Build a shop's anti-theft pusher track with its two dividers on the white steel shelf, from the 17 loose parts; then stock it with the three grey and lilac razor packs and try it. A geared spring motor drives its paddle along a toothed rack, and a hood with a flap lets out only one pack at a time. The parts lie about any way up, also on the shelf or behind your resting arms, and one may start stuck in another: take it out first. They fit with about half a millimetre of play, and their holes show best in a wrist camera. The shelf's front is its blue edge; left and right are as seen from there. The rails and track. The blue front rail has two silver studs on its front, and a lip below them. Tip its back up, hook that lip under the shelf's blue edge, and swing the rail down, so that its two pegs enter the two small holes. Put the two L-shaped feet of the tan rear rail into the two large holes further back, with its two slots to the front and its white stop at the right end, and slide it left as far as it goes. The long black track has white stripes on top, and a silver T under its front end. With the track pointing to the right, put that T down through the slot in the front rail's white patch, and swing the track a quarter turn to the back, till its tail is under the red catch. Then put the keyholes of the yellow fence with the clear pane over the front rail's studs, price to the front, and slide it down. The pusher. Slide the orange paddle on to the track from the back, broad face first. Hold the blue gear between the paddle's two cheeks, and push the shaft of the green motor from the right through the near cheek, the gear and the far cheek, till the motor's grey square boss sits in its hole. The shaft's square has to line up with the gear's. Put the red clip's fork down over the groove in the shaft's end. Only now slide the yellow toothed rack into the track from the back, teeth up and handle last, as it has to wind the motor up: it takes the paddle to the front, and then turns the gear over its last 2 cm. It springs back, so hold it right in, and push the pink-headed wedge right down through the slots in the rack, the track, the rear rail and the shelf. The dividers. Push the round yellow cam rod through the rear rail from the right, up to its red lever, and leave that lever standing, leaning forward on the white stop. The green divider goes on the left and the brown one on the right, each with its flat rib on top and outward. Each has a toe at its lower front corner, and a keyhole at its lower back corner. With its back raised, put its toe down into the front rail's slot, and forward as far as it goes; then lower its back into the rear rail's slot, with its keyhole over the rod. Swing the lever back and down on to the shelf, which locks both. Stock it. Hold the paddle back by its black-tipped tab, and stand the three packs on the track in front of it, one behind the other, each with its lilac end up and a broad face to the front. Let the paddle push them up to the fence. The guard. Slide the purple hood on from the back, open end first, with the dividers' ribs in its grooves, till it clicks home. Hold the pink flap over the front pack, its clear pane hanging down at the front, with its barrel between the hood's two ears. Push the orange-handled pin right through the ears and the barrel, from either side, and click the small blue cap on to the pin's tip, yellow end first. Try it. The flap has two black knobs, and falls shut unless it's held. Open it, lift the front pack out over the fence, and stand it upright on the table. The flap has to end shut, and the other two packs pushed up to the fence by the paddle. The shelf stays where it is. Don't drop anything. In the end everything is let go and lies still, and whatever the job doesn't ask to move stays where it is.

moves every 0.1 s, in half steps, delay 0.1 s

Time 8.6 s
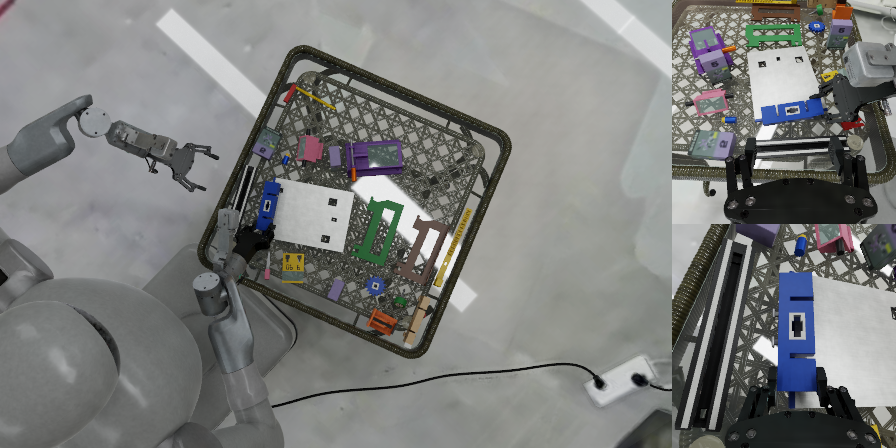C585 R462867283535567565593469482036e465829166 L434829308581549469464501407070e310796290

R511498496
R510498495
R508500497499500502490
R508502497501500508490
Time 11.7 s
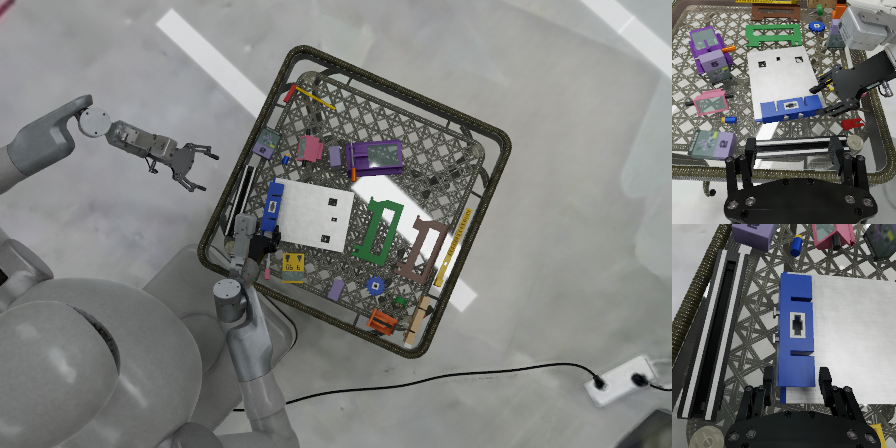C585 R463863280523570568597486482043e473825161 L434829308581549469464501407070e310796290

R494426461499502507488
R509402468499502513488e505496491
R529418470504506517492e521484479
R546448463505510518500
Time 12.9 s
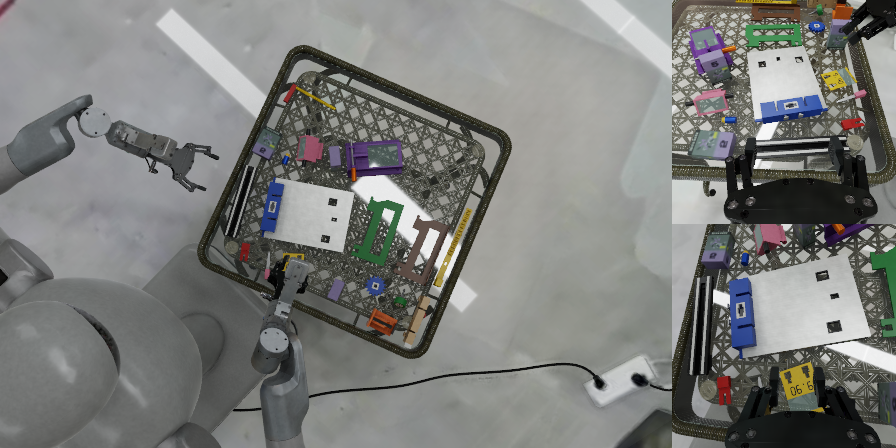C585 R485844257513569571592517466032e482808133 L434829308581549469464501407070e310796290

R542508467505508504500
R542512465503508503500
R551508462509508502500
R563512452507510501500
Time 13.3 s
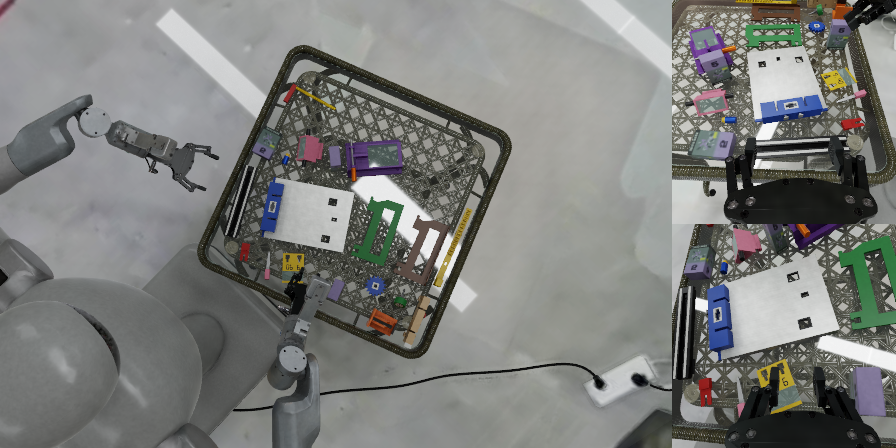C585 R494845250516565574590522462032e483797123 L434829308581549469464501407070e310796290

R542512465503508500500
R537510466504506498500
R547506464508506499500
R562512450508508497500
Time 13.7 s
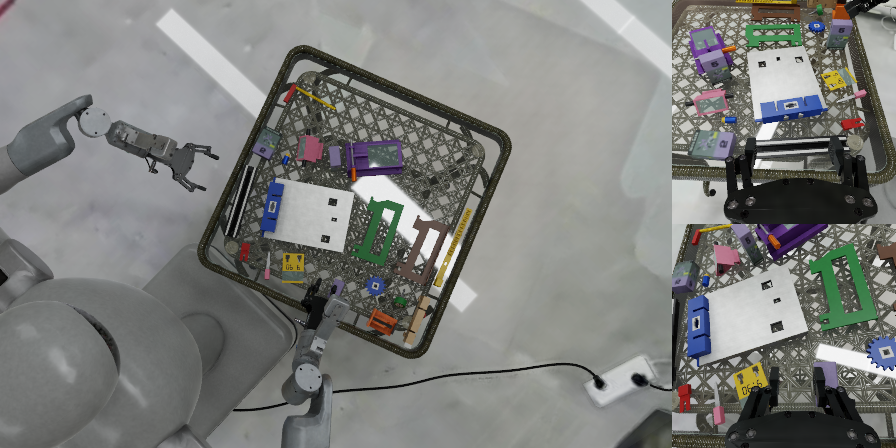C585 R503845245520561577588523459032e484788117 L434829308581549469464501407070e310796290

R539512465504506498500
R534516464501504498500
R547506464508504497500
R559512453508506494500e490470484
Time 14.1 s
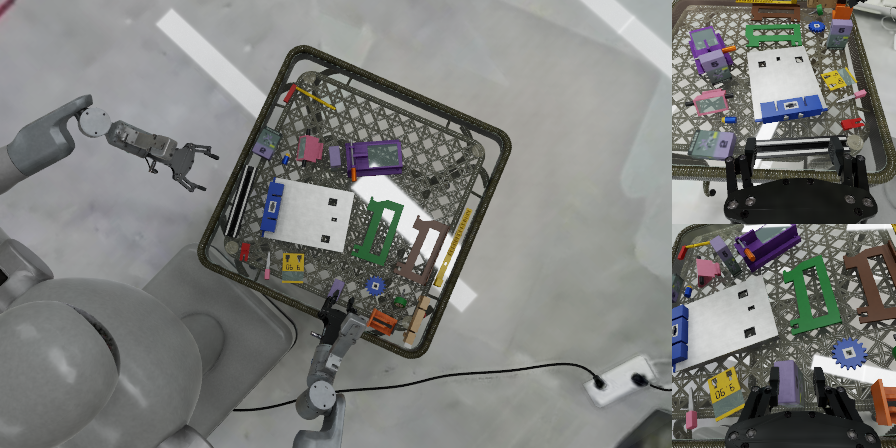C585 R515845237525555580587523457032e485777113 L434829308581549469464501407070e310796290

R534514464504504495500e483494486
R536512465505504494500
R547506461508504491500
R561508452509506489500
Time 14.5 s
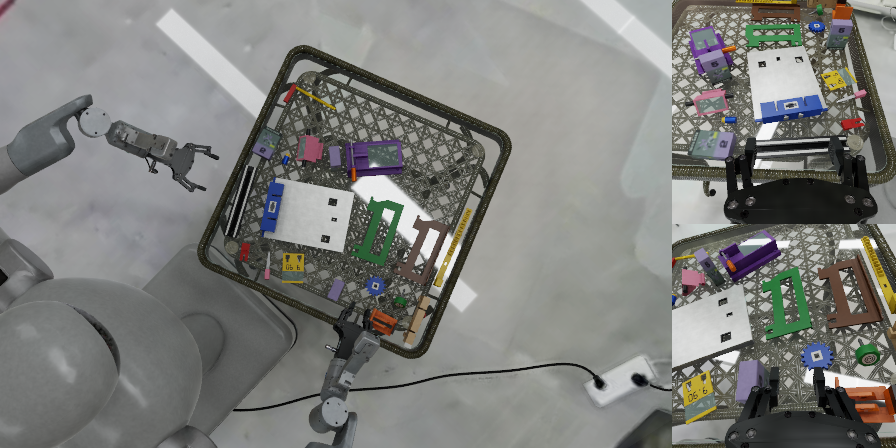C585 R522847231529550582587521456032e483775111 L434829308581549469464501407070e310796290

R537508466507504492500
R540510466505502491500
R548506463509500487500
R561508452509502484500e480524493
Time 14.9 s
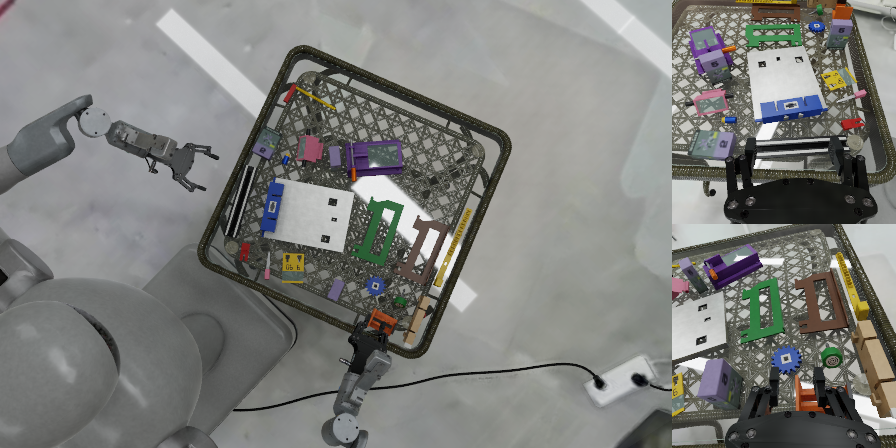C585 R532847224534543584588517456032e479776109 L434829308581549469464501407070e310796290

R537508466506500490500e483520496
R539512470508500488500
R547518464507498482500
R552524458506498481500
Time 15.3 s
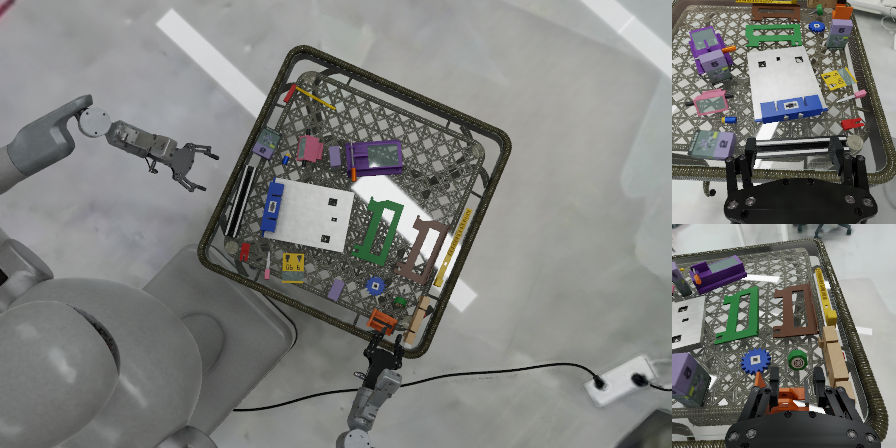C585 R541850216537535586590510457032e476780108 L434829308581549469464501407070e310796290

R538514472505498488500
R524522484504500493500
R515528492504500493500
R511530494
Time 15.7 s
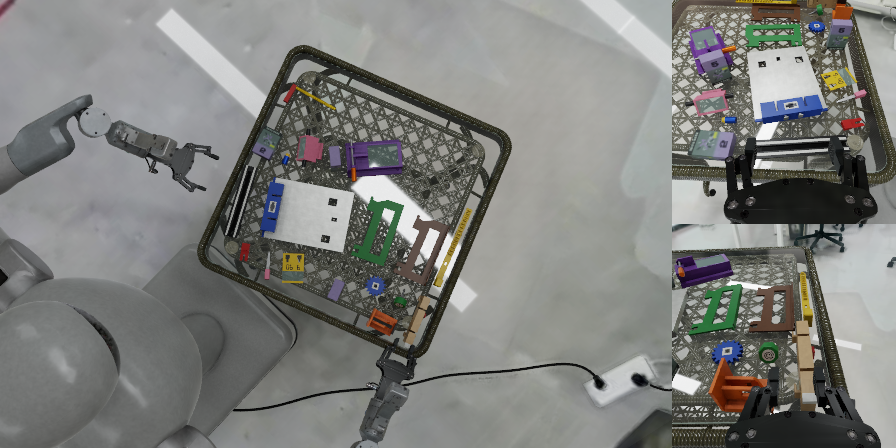C585 R548856210539529588591503459032e476786110 L434829308581549469464501407070e310796290

R510520495503498497500
R508516497
R508514497501500496500
R506512500
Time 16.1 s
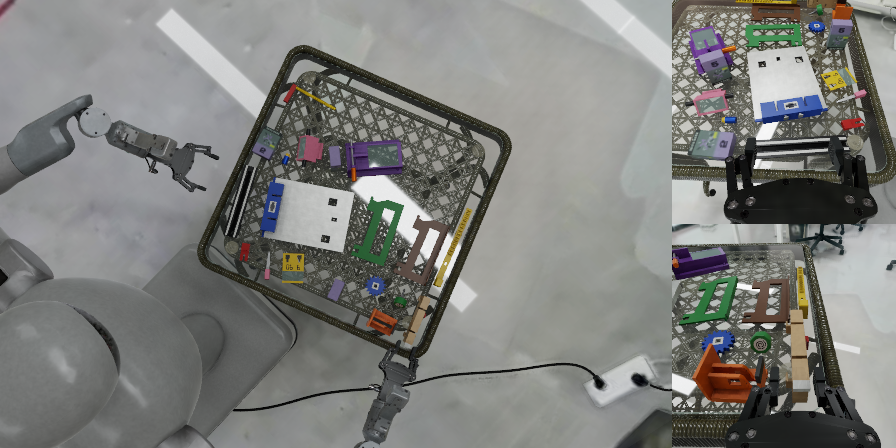C585 R549859209539528588591501460032e475791112 L434829308581549469464501407070e310796290

R504514498
R504512498503498497500
R504512498
R503506500
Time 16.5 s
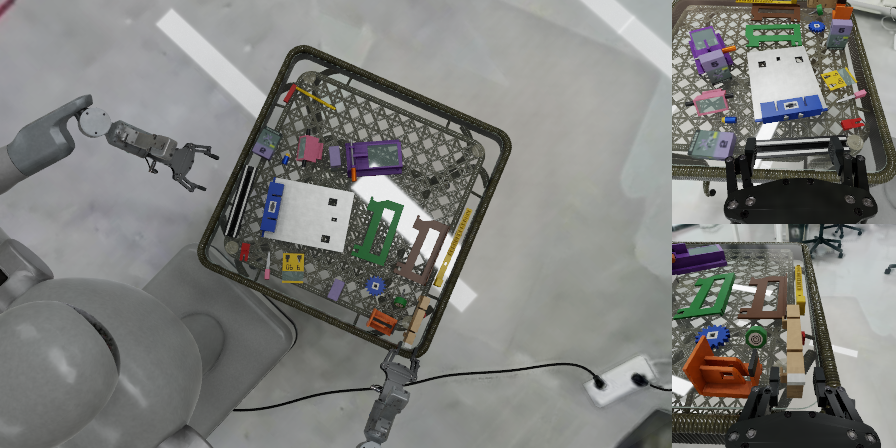C585 R551862208539526588592500460032e475794113 L434829308581549469464501407070e310796290

hold
hold
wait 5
R504506517
R508510528
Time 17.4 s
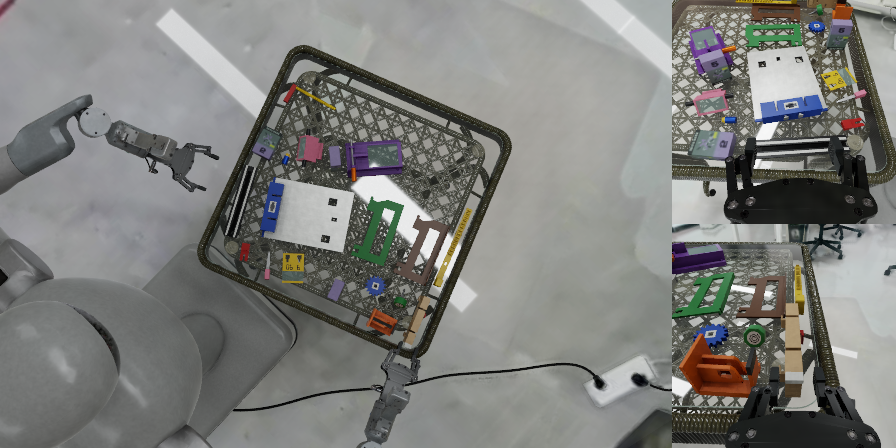C585 R551863209538526589592500460032e475796115 L434829308581549469464501407070e310796290

R507506522
R510504516502500501500
R510508516
R508506515
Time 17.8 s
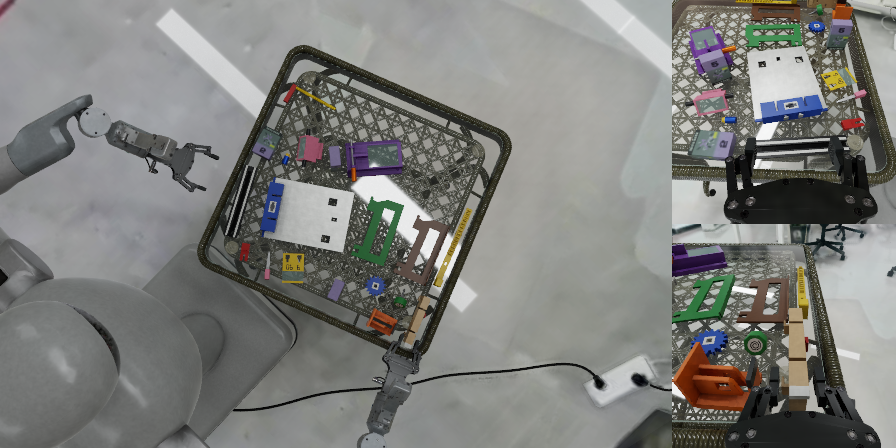C585 R552864213538525589592500461032e475799117 L434829308581549469464501407069e310796290

R507504514
R506506511
R506506511
R506504508
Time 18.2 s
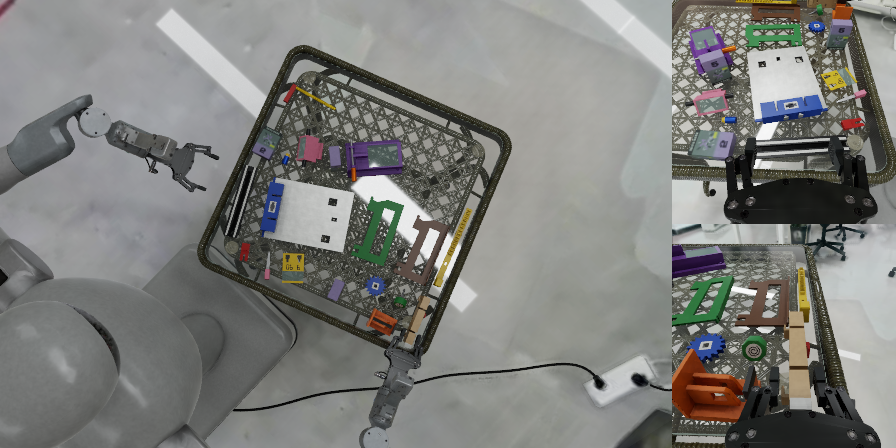C585 R553865216538525589592501461032e476801119 L434829308581549469464501407069e310796290

R505504507
R505504507
R503504505499500502468
R502504501499500502468
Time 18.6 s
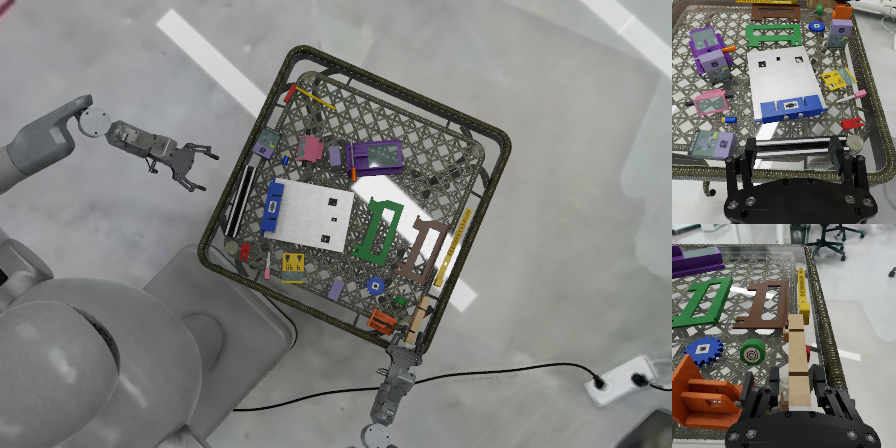C585 R554865218538525589592501461020e476802120 L434829308581549469464501407069e310796290

R501504498500502500481
R500504497500502500483
R500504497499500502483
R500504497499500502483
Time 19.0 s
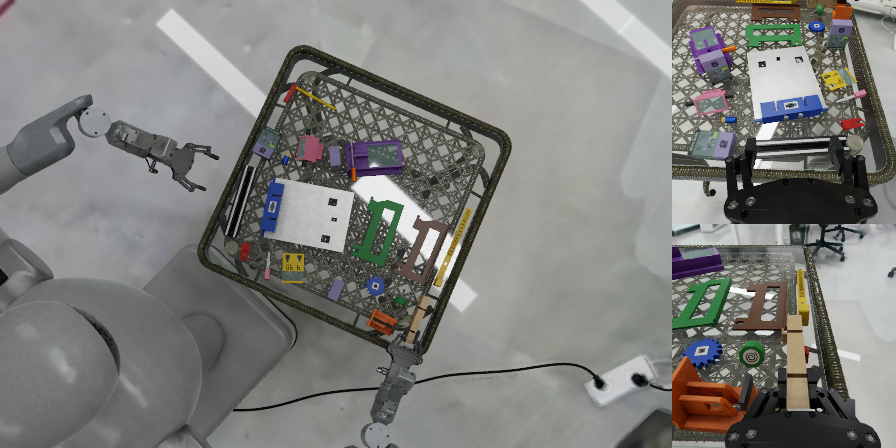C585 R554865218538525589592501460018e476802121 L434829308581549469464501407069e310796290

R500504497
R500504497
R500504497
R500504497
R500504497
R500504497
R500502497
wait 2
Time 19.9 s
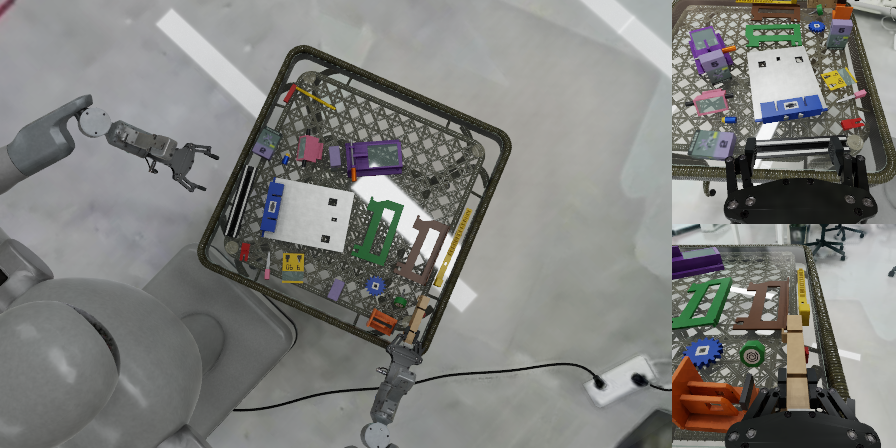C585 R554865218538525589592501460018e476801120 L434829308581549469464501407069e310796290

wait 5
R499472502
R497442503
R499440507
R486448525504492495490
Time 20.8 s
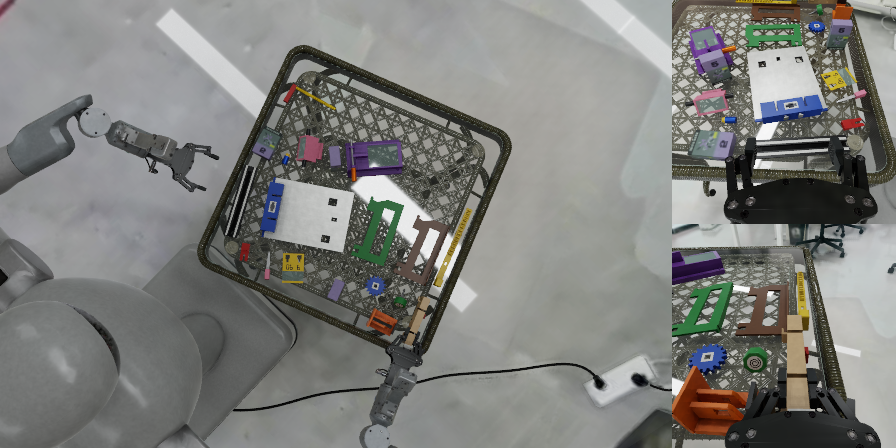C585 R553859218538527588592502460018e477798117 L434829308581549469464501407069e310796290

R472450542505488497490
R467438550505488497490
R482456532504494498490
R477466536505492497490
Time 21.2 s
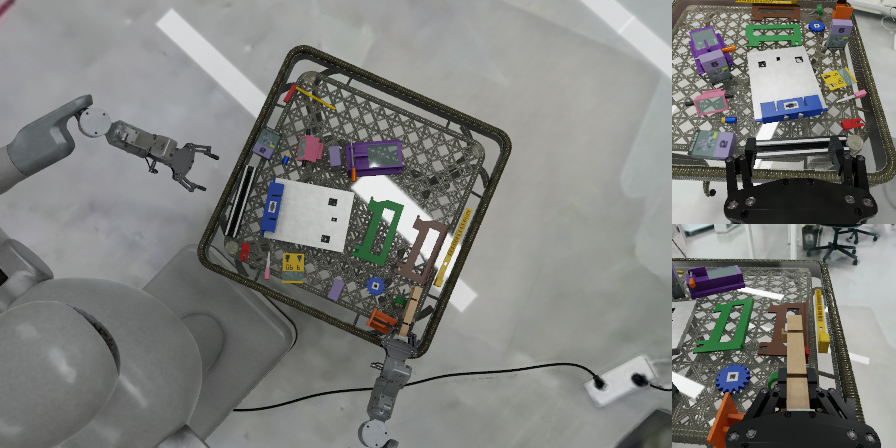C585 R548850225532525591594501466018e478794116 L434829308581549469464501407069e310796290

R466466548505488497490
R457458561507484495490
R474466541504490495490
R473470543504490495490 L511488499504508501462
